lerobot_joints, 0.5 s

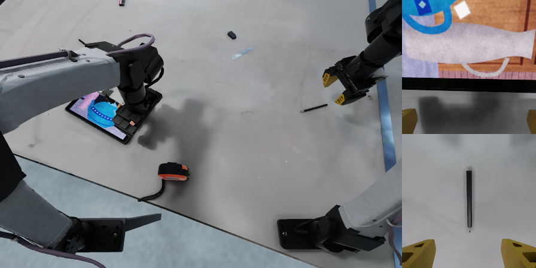R joints -14 120 103 -73 0 60, 391 -409 96, -1 1 -100, -96 -28 1, 54. L joints -26 112 79 -59 -9 -87, 329 183 51, 5 16 -99, 88 -48 -4, 94. Camera 69 2 561, 37 -1 -93, -1 -100 1
{"right_j1.pos": -14.4, "right_j2.pos": 120.4, "right_j3.pos": 103.2, "right_j4.pos": -73.4, "right_j5.pos": 0.3, "right_j6.pos": 59.6, "right_grip.pos": 57, "left_j1.pos": -25.6, "left_j2.pos": 111.8, "left_j3.pos": 79.4, "left_j4.pos": -59.3, "left_j5.pos": -9.3, "left_j6.pos": -86.5, "left_grip.pos": 100}

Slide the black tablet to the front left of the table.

{"right_j1.pos": -14.4, "right_j2.pos": 120.4, "right_j3.pos": 103.2, "right_j4.pos": -73.4, "right_j5.pos": 0.3, "right_j6.pos": 59.6, "right_grip.pos": 58, "left_j1.pos": -27.9, "left_j2.pos": 111.3, "left_j3.pos": 79.6, "left_j4.pos": -59.1, "left_j5.pos": -9.3, "left_j6.pos": -87.9, "left_grip.pos": 100}
